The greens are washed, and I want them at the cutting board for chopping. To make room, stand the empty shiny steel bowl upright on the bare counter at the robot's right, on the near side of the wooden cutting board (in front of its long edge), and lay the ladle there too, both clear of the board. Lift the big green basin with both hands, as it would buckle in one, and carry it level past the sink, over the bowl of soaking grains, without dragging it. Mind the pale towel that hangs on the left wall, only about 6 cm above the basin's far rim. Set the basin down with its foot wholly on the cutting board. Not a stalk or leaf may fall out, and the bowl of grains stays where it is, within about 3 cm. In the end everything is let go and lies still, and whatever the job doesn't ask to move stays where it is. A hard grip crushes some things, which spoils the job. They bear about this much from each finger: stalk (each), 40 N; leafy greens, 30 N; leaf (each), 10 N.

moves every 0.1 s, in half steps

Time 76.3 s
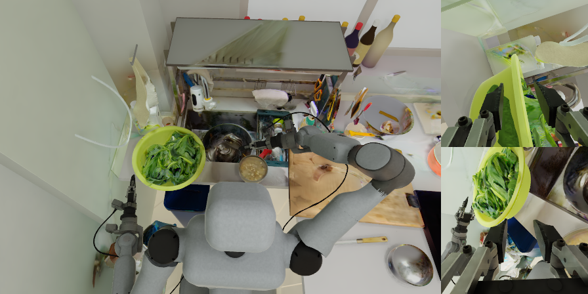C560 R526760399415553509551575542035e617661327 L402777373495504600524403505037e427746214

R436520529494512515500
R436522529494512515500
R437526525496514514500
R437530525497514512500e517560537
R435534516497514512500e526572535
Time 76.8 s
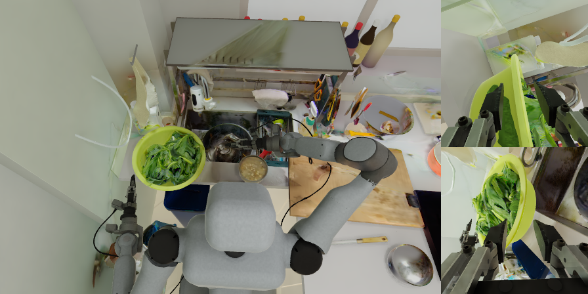C560 R509767408412543520547582532035e615672339 L402777373495504600524403505037e427746214

R434530518497516516500
R434534511496516514500
R440540507498516510500e510576533 Le491494501
R460526498499510506500e527572514 Le491494501
R468518499499508508500
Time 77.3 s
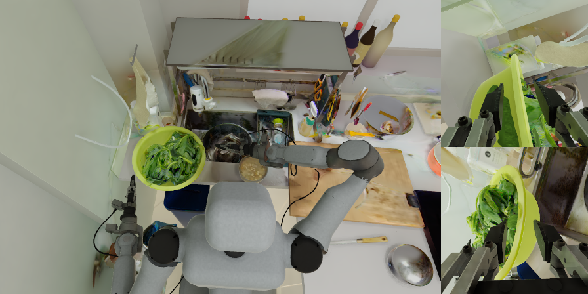C560 R497775411412536531544586526035e618687346 L402777373495504600524403505037e426746215

R465514505501510507500
R467522501499508506500e510560513
R473518497498506506500e522566505
R484508502498506506500
R484502502
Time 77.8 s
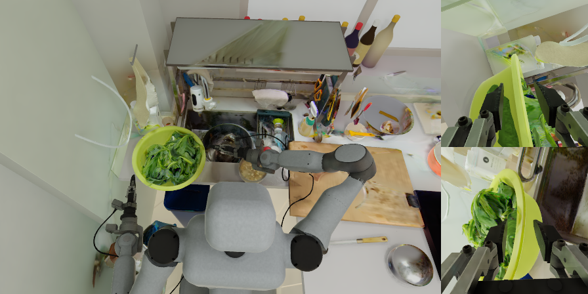C560 R491779412413532537542588523035e620700349 L402777373495504600524403505037e426746215

R487504501501504503500e514542497
R488506502e520552493
R489504500498504504500
R487502501
R488504502501504503500e508534497
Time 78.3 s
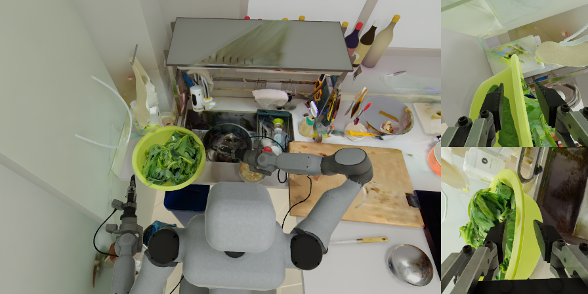C560 R489781413414531540542588522035e621707349 L402777373495504600524403505037e426745215

R490504502e511542494
R494502499
R494496498
R498496499
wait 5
R483506508 L500502520
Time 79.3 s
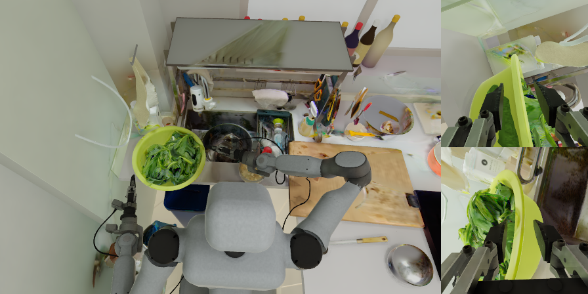C560 R487782413414530541542588522035e622712349 L402777374495505600524403506037e425746215

R470512515 L501506539
R456518522 L502504557
R453520528e468544523 L498504560501500498500
R468514519e485542511 L500500541
R476512516 L499500532
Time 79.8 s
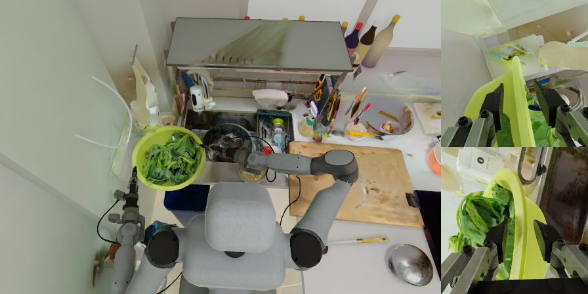C560 R478785418414530541542588522035e616719354 L402778385495504600523403505037e419754223

R474510515 L497502533
R479508513 L497500527
R494504508498502499464 L499500513500500500463
R500502504498502499464e503510497 L499502502498500499463
R501506503499502497475e503510497 L499500502498500499475
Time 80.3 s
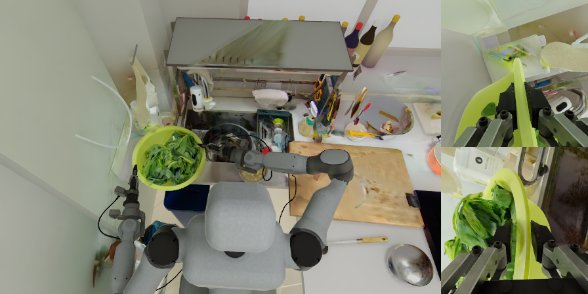C560 R475786419414531541542588521023e613721356 L401778389495504600523403505011e416757226

R502502501500500500478 L500500500500500500490
R502502501500500500479 L500500500500500500490
R502502501500500500479 L500500500500500500490
R500502500500500500480
R500494500 L500492500
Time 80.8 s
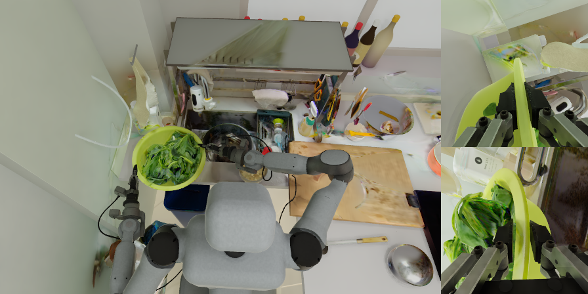C560 R475786419414531541542588521021e613721355 L401778389495505600523403506011e416757226

R500484500 L500484500
R500474500 L500472500
R499462502 L499462502
R497458503 L497460501
R496460505 L497462503
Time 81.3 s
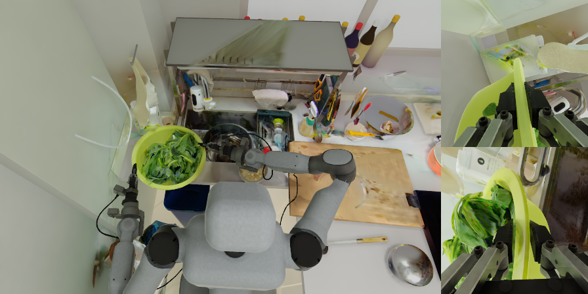C560 R475783419414532540543588520021e615719355 L402775388496506600522403507011e416755225

R496472505e509506495 L497474501
R498478506e507510494 L497480501
R498482506 L499484502
R498484506 L499486502
R498484506 L497486503
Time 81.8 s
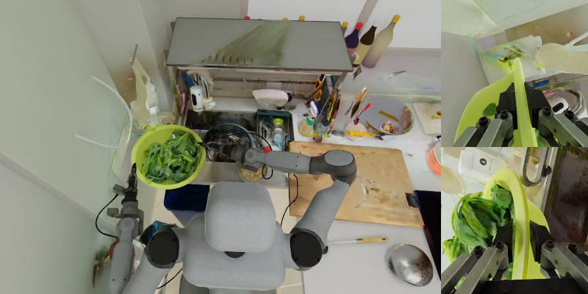C560 R475782419414532540543588520021e616720354 L402773388496506600522403507011e416755225

R498484506 L497488501
R498486504 L499490502
R499490502 L499494502
R499494502
R499494502
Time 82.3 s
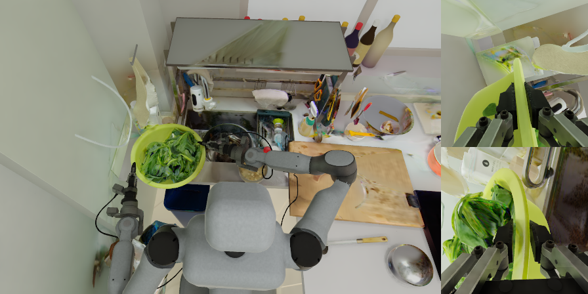C560 R475780419414531541542588521021e616720354 L401772389495505600523403506011e416755225

R499496502
hold
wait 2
R510498496500502500490 L508500501
R520500493500504500490 L516500503500504500490
R536500487500508500490 L528502505500508500490
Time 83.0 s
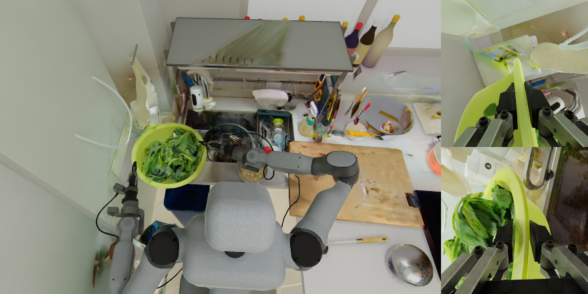C560 R477779418415530543542588521020e618720352 L403771389497504600523403505011e416755225

R545504482498510499490 L536504507497510501490
R557502479499510497490 L549502508497512501490
R565498475499512497490 L554498510498514499490
R570496473498514499490e555500447 L561498511498514499490
R570496473498514499490e553500442 L562496513498514499490
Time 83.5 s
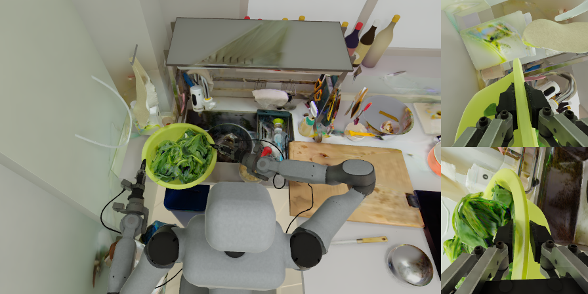C560 R490778414419531550544588517020e628718343 L414770392506504600523403503011e413754227

R569494475498514499490 L562492513500514500490
R569492475498514499490 L562490513499514502490
R568486477498512499490 L564484514497512501490
R566482478498512499490 L564480514498512499490
R563472479500512500490 L559472514500512500490
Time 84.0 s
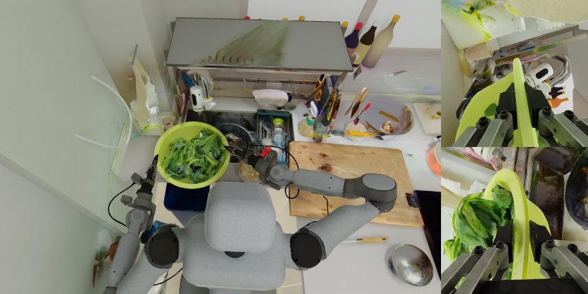C560 R509773408426531560545588511020e641716326 L430765396519505598524403500011e408755232

R561470478500512500490 L559468514500512500490
R561466480500512500490 L559464514500512500490
R561466480499512497490 L559464514498512499490
R561468480499510497490 L561464515500512500490
R562470481500510500490 L564466514500512500490
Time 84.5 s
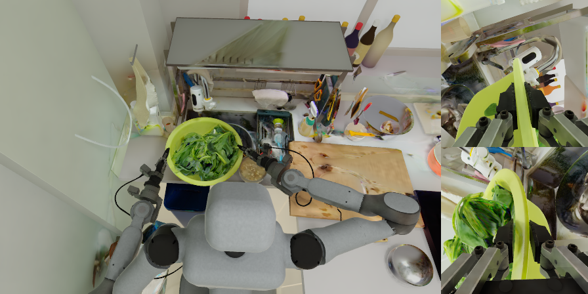C560 R525764404432531567546588507020e649714307 L445756400529505596523403498011e402756240

R564478482498512499490 L565474515500512500490
R566484482498512499490 L569480516500512500490
R567488485498512499490 L570484519500512500490
R568490488498512499490 L571486522500512500490
R567492491498510499490 L570488523500510500490
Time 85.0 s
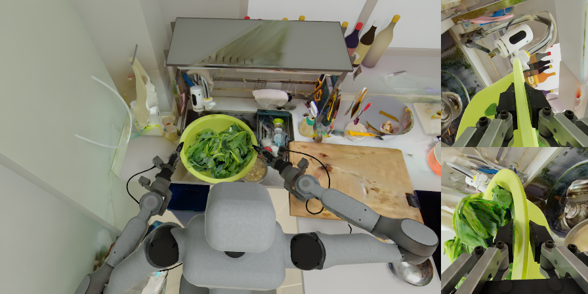C560 R542759401440531573547588501020e652715285 L462751404538505592523403495011e394760254

R567492496500510500490 L572486526500510500490
R564492499500510500490 L572488526499510502490
R564492499498510499490 L569488527499512502490e491530583
R564494499498510499490 L572492526500512500490e501536581
R565494499500510500490 L572492526500510500490
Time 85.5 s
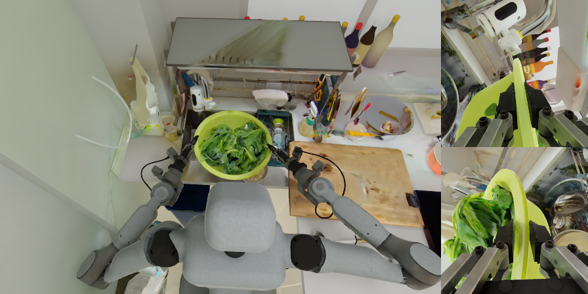C560 R558756400446531578547588497020e651719268 L478748411546505589523403494011e391766273

R565496499500510500490 L574494525500510500490
R564496497500510500490 L574492525502512501490
R566496493498510499490 L573494522500512500490
R565498491498510499490 L575496519500512500490
R566500487500512500490 L576498515500512500490
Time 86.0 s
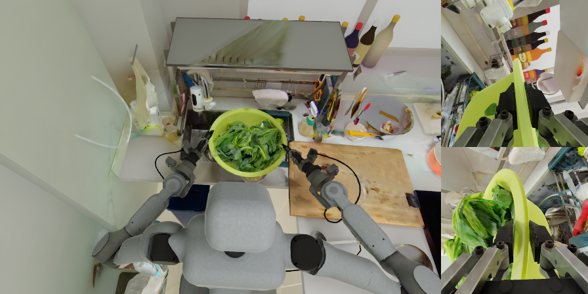C560 R574754399453531583546588493020e647721254 L496747417554505584522403492011e397775291

R566504482500512500490 L577500513500512500490
R567506476498512499490 L579502508499514502490e547540553
R564506471498512499490 L578502505499514502490e549538549
R564506466498514499490 L577502502500514500490
R561506463497514501490 L578502500502514501490
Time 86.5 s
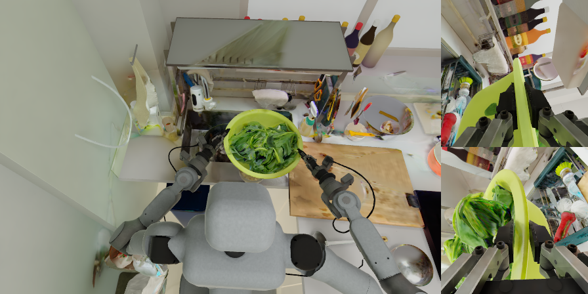C560 R590754392463531588546588488020e639724237 L514747418563505578521403489011e407783304

R560506460497514501490 L578502496502514501490
R559506458500514500490 L577502493499514502490
R557506457500512500490 L577502492499514502490
R557506457497512501490 L577500492500514500490
R557506457497512501490 L576502489500512500490e552522531
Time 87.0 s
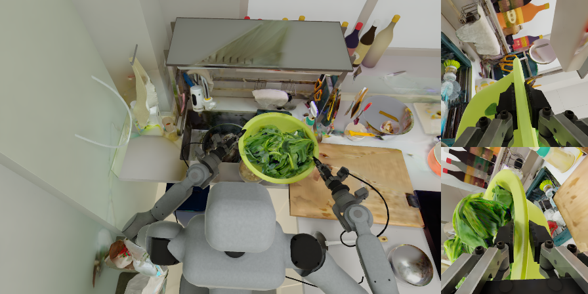C560 R605754382473530591544588484019e627724222 L533747417571505570519403487011e417787313

R557506457497512501490 L577502487501512503490e556522528
R557506459498512499490 L577502487499512502490
R557506459498512499490 L577502487500512500490
R558506461497510501490 L578502485500512500490
R559506462497510501490 L578500485502510501490
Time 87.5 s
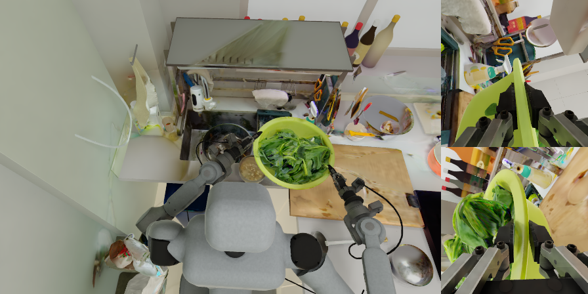C560 R619754372482531594542588479019e616722212 L551747414578504563518403485011e429791320

R561506465499508502490 L578500485501510503490
R561510465499508502490 L579504483499510502490
R562512467497508501490e484468487 L577506483499510502490
R562512467497508501490e487462490 L577506483502508501490
R564514466497508501490 L578508481502508501490
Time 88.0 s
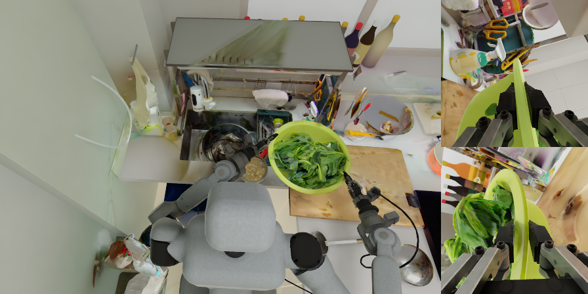C560 R634755365489530595541588477019e611718208 L569748411582505558517403484011e440792327

R565516465497508501490 L578510479500508500490
R564516466497508501490 L578510479499508502490e535490535
R563518468499508502490e496478498 L578510479500508500490e531486539
R563520468499506502490e502474501 L577512478502508501490
R562526466497506501490 L577518476501508503490
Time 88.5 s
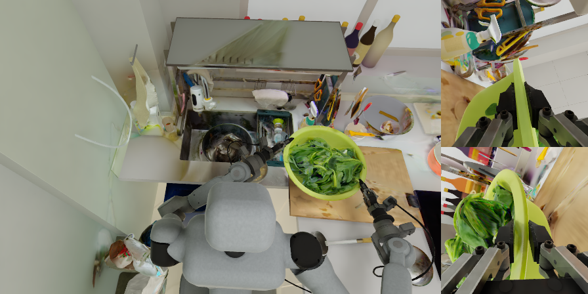C560 R649757357494530595540588475019e610716207 L586751407585505553516403483011e449790333

R562532467497506501490 L575522477501506503490
R561534469497506501490 L573526477502506501490e530486528
R557544472e517488511 L566538478e519484528
R551552476498504504490e522486514 L559544479502506501490
R531540483 L537532483
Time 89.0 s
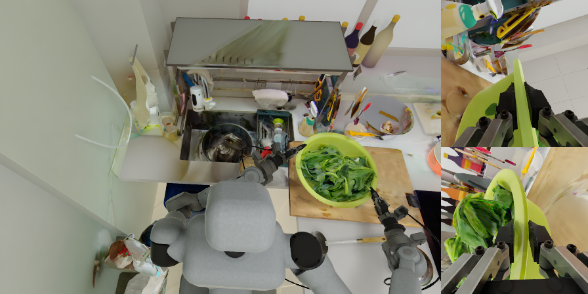C560 R662766351497530595539588473019e612715209 L601758404586505550515403483011e456788337

R521540485 L528534486
R520540489 L525534487e500490515
R521548487e517496511 L525542487e498486521
R511528494e513486510 L515522491
R506524496 L509518493
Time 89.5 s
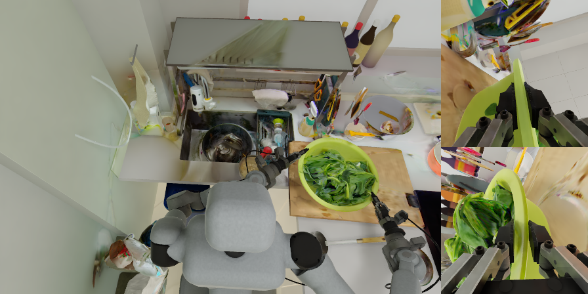C560 R666773350497530595538588473019e615715211 L605765402587504550515403483011e456787339

R504526495 L508520492
R504528495 L508522492e492490514
R503524497 L505520493e490486519
R501518498 L505512493
R502512496 L505506493
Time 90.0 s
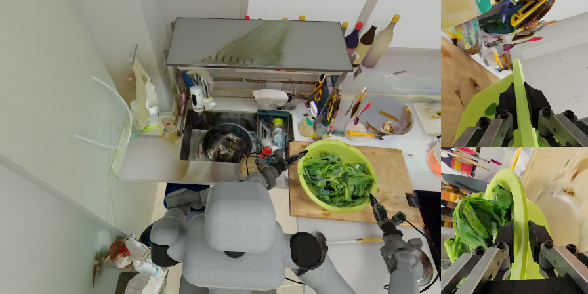C560 R666777349497531595538588473019e616716212 L605769402587504550515403483011e455786341

R502512496e505490504 L505508493
R501514498e507490505 L504510495e496488516
R501518498 L504514495e493486517
R502518496 L505512493
R502512496 L505506493
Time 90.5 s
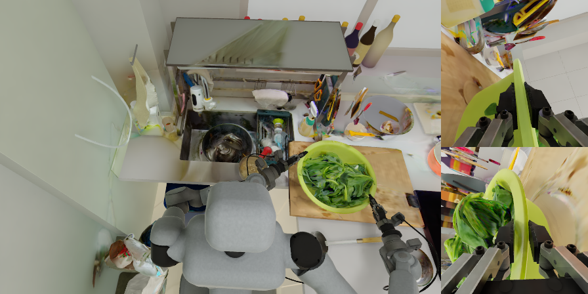C560 R666779349497530595538588473019e618716213 L606771402587504550515403483011e454784343

R501508498 L504504495
R499508497 L504504495e499494508
R499508497 L504504495e499494508
R499508497 L502504494
R499508497 L502504494
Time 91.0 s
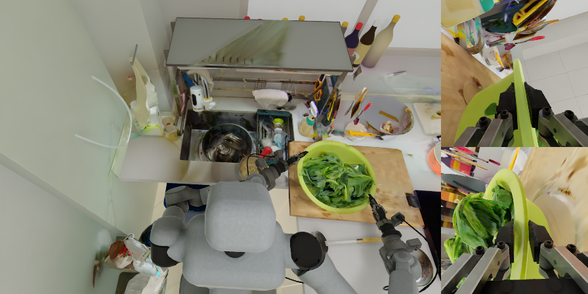C560 R666779349497530595538588473019e618716213 L606771402587504550515403482011e454783344

R499508497 L502504494
R499506497 L502504494
R499504497 L502504494
R501504498 L502504496
L502504496
L502504496
L501504498
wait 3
R498502499500502500516 L501502498499500502524
R498500499500502500516 L501502498499500502524
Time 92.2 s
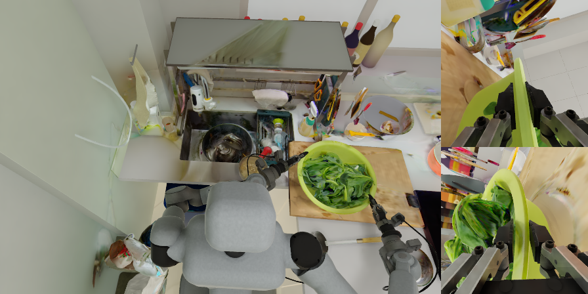C560 R667780349498531595538588472025e618716213 L606772401587505549516403482021e454783344

R498502499498500499513 L500500500500500500520
L498498504500500500506
L498498504
L498498506
L498500504
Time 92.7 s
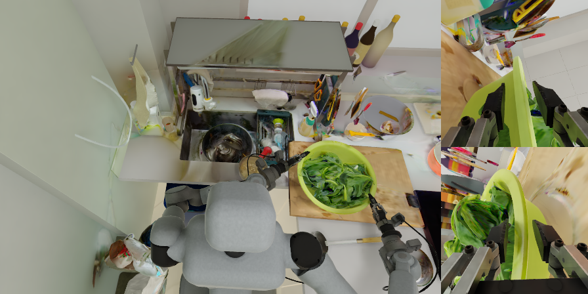C560 R667780349498531595538588472033e617716213 L606772401587505549515403482033e454783344

hold
R499494482 L483500493
R500488463 L468500484
R504478445 L452494471
R505468441 L450488464
R506476461 L469490471
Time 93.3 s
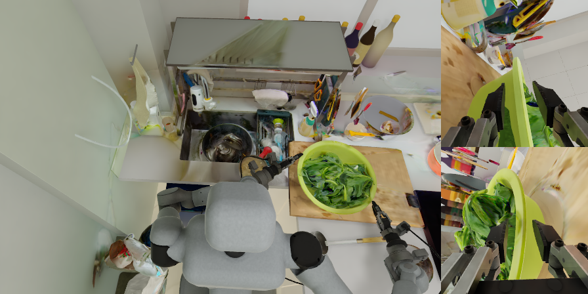C560 R666776339498532595538588471033e611711208 L597770397587505549516403482033e445783342

R504464471 L476474475
R502444470 L470458474
R506438470 L473448478
R504448480 L481450483
R501470492 L491470492
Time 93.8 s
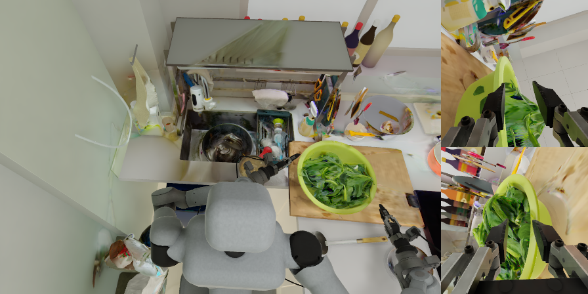C560 R667766332498532595538588471033e605706206 L591762393587505549516403482033e440782342

R501486498 L497486497
R500494500
R502494501
R502494501
R502496501
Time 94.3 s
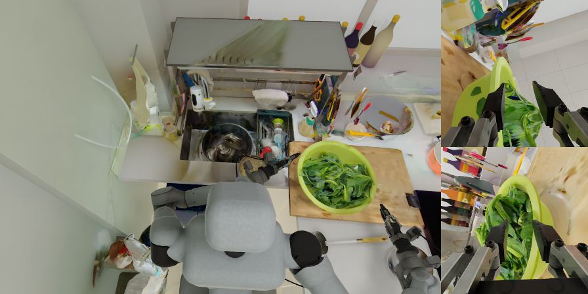C560 R667765332498532595538588472033e605705205 L591761393587505549516403482033e439781342

hold
hold
hold
hold
hold
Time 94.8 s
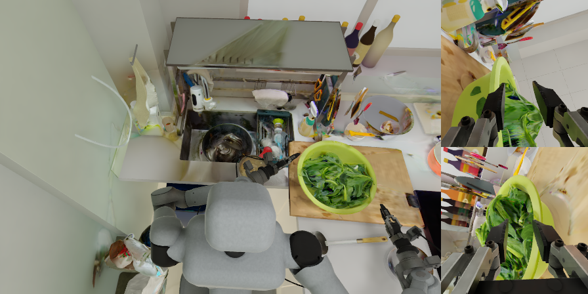C560 R667765333498531595538588472033e605705205 L591761393587505549516403482033e439781342

hold
hold
hold
hold
hold
